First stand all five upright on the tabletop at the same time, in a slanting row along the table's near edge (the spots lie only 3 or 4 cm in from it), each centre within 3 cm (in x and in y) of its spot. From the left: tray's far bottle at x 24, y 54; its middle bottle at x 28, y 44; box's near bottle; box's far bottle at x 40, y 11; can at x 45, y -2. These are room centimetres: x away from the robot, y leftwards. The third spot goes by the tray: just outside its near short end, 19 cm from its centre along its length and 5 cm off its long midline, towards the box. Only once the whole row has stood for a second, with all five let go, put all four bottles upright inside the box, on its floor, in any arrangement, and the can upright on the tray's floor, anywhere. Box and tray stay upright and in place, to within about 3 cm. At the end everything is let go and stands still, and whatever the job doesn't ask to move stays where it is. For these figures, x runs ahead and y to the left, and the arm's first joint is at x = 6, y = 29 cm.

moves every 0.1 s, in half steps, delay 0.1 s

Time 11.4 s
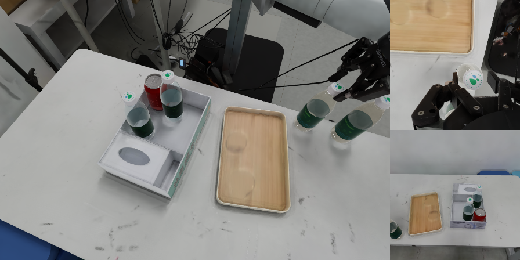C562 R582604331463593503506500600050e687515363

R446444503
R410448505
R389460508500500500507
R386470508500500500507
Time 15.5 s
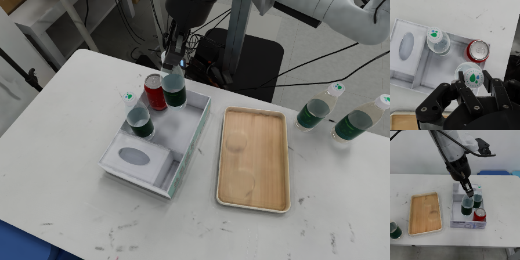C562 R486586340464593503507500600032e596490360

R604444531
R616472539
R622504544
R619522544
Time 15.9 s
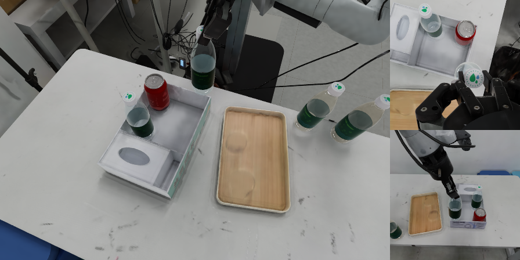C562 R506578346464593502507500600032e616487366

R607550539
R597568535
R567586524
R542594516
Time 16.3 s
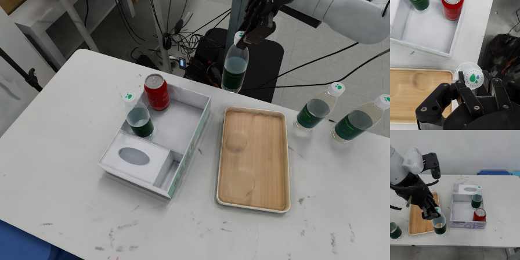C562 R527590354463593502506500600032e636488372

R517574505
R507548501
R497526500
R500518500
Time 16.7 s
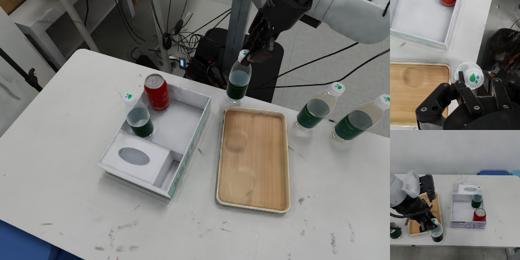C562 R531603355463593502506500600032e639489372

R499508499501500501520
R497502500501500501520
R496498499500500500514
hold
